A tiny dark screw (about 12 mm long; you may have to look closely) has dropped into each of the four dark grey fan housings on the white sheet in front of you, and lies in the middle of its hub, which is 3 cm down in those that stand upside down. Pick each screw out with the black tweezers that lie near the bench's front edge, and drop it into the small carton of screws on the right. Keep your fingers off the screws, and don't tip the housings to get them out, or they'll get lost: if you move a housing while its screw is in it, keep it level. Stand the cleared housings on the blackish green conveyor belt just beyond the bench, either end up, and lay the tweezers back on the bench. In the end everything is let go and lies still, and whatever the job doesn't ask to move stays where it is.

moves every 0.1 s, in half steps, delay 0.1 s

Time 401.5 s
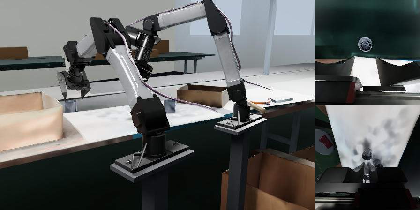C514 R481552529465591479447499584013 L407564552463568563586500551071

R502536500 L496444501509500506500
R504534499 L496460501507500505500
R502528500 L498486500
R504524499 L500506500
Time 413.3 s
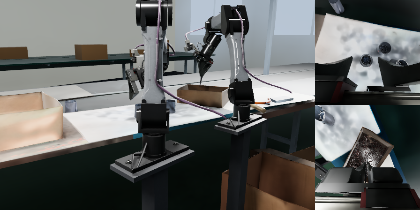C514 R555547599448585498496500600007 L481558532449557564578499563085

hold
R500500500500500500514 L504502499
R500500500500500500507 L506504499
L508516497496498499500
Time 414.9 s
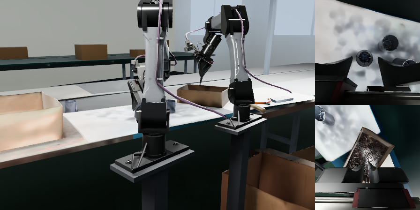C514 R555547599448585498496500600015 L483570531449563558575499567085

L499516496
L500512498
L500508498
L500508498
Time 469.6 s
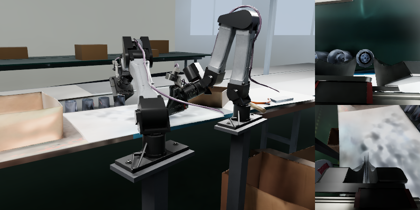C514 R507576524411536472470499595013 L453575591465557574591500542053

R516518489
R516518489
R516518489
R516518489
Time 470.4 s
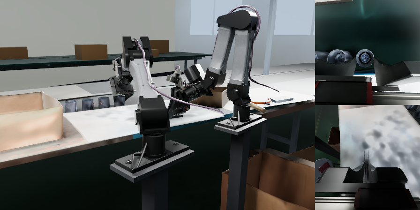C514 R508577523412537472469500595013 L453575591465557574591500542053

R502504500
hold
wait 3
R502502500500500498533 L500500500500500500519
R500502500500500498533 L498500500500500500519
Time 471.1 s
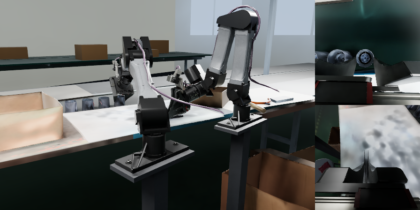C514 R509578522412537471469500595020 L453575591465557574591500542055

R500502502502502500519 L498500500500500500514
R499502506
R499502506
R499502506
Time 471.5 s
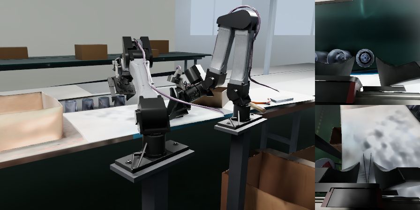C514 R509578522412537470468500595045 L453575591465558574591500542071

R499502506
R499502506
R499500506 L500496500
R499498504 L502494500
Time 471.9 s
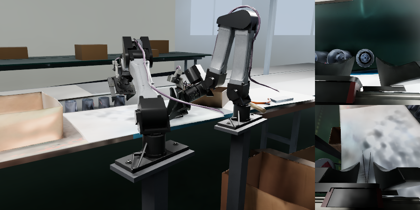C514 R509578522412537471469500595045 L453575591465558574591500542071

R500488502 L504480491
R500478502 L509466484
R498458502 L513440471
R492438503 L515396469506500501500
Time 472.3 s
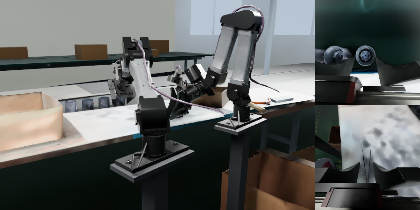C514 R510577522413540473471502596045 L454579588466561572591501542071

R485416505504496509500 L515360471513500502500
R475396509507494515500 L515352473514500501500
R473402509507494517500 L518380474511500502500
R477412506507494517500 L518412476506500501500
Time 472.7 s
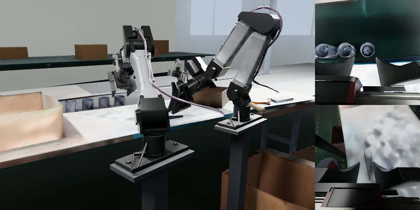C514 R512570522414543474473504596045 L455565583466559573591500542071

R480434502504494513500 L517444483
R482446501504492513500 L512460488
R482456499502492514500 L508462490
R484460499502492514500 L507458493
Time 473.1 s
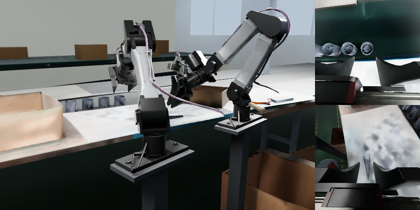C514 R511566523413543475473502596045 L456562581466560573591501542071

R484460499502492514500 L507454495506498501500
R483460497502492514500 L506454499508498501500
R485464495502492512500 L504468499
R491476494499494508500 L500492498
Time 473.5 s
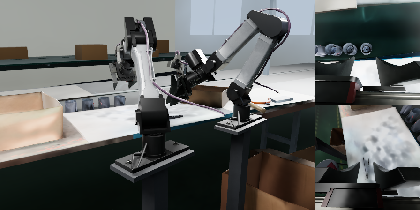C514 R509562524412540475472500596045 L458555581466557575591499542071

R495486495499494504500 L497510496
R499494494 L497514496
L498510500
L498506500
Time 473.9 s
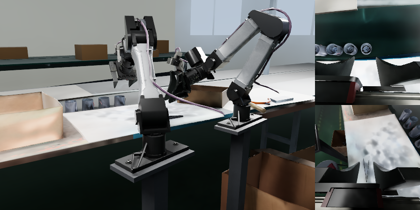C514 R509560523412538472470499595045 L458556581466557574591499542071

R502504500 L498506502
R502504502 L498506502
L498506502
L498506502
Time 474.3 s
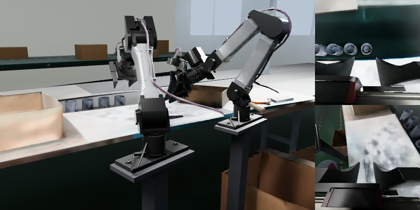C514 R509560523412538472470500595045 L457556581465557574591499543071

L498506502
L498506502
L498506502
L498504502
L498504502
L498504502
L498504502
L498504502
L498504502
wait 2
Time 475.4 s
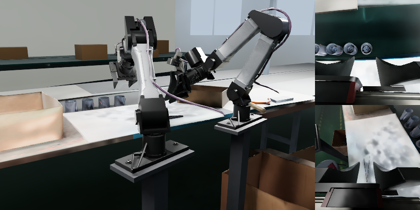C514 R509561523412538472469500595045 L457556580465558574591500543071

L500496502
L500494502
L500494502
L500494502
L500496502
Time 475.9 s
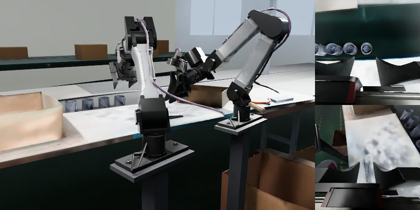C514 R509561523412538472469500595045 L457557581466558574591500543071

hold
hold
hold
hold
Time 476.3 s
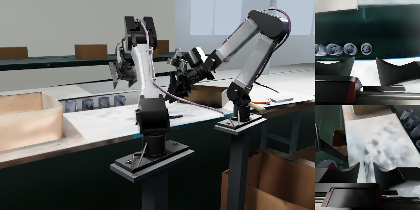C514 R509561523412538472469500595045 L457556581465557574591499543071

hold
hold
hold
hold
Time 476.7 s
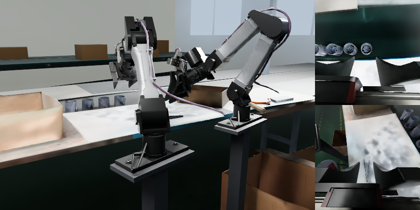C514 R509561523412538472469500595045 L457556581465557574591499543071

done
